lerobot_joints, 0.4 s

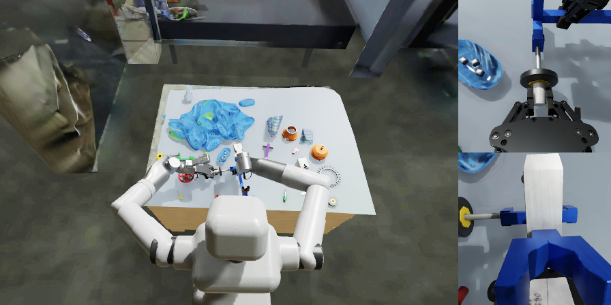R joints 77 22 -96 -87 143 30 -68, 461 -27 53, 26 5 -96, 21 -98 0, 14. L joints -57 46 86 -69 -49 -6 -47, 476 105 32, 17 -83 -53, -98 -21 0, 16. Camera -122 19 1243, 51 1 -86, 3 -100 1
{"right_j1.pos": 76.9, "right_j2.pos": 22.0, "right_j3.pos": -95.5, "right_j4.pos": -87.3, "right_j5.pos": 142.9, "right_j6.pos": 30.1, "right_j7.pos": -67.9, "right_grip.pos": 20, "left_j1.pos": -56.5, "left_j2.pos": 46.1, "left_j3.pos": 85.8, "left_j4.pos": -68.5, "left_j5.pos": -49.5, "left_j6.pos": -5.8, "left_j7.pos": -47.5, "left_grip.pos": 23}

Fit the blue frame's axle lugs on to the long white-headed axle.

{"right_j1.pos": 76.9, "right_j2.pos": 22.0, "right_j3.pos": -95.5, "right_j4.pos": -87.3, "right_j5.pos": 142.9, "right_j6.pos": 30.1, "right_j7.pos": -67.9, "right_grip.pos": 0, "left_j1.pos": -56.4, "left_j2.pos": 44.6, "left_j3.pos": 85.7, "left_j4.pos": -68.2, "left_j5.pos": -49.7, "left_j6.pos": -5.3, "left_j7.pos": -46.6, "left_grip.pos": 0}
